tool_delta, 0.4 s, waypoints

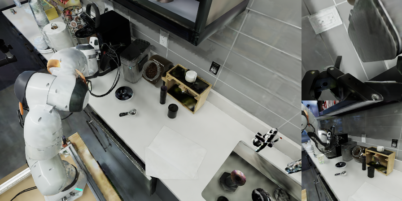R -184 712 920, 79 30 54, -43 89 14, 88. Camera 956, 0 81 58, 100 0 0

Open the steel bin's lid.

R501488501498498497500
